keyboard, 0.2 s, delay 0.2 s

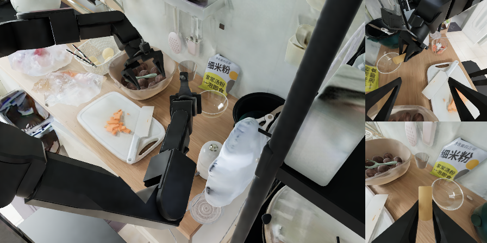R 19 815 759, 11 58 81, 99 -11 -5, 24. L -108 748 787, 49 60 -64, -79 -1 -61, 99. Camera 940, 0 78 63, 100 0 0

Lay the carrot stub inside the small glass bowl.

R> d14 f6 w7 k4 e6 j3 x15 L> a12 f10 s8 k2 l2
